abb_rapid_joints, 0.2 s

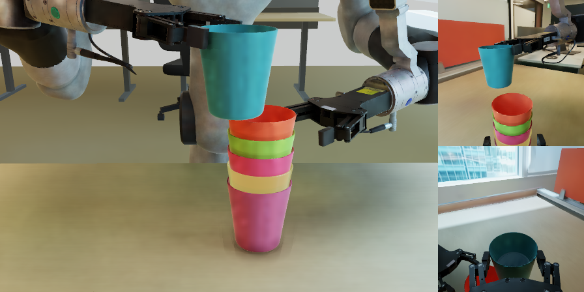R joints -1 14 -2 -121 8 32 57, 389 -10 259, 42 90 -14, 91 -42 -1, 69. L joints 32 16 -8 -117 -11 -1 -55, 308 101 137, 57 -81 -14, -82 -57 0, 69. Camera 848 -1 305, -94 0 -34, 0 100 0
T_ROB_R: MoveAbsJ [-1.1,13.8,-2.2,-120.8,8.2,31.9,56.6], vmax, fine, tool0;
T_ROB_R: g_MoveTo 69.4;
T_ROB_L: MoveAbsJ [32.5,16.0,-7.8,-116.8,-10.6,-1.1,-55.0], vmax, fine, tool0;
T_ROB_L: g_MoveTo 69.4;

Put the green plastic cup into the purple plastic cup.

T_ROB_R: MoveAbsJ [6.6,15.9,-0.2,-110.5,9.9,28.8,60.0], vmax, fine, tool0;
T_ROB_R: g_MoveTo 59.3;
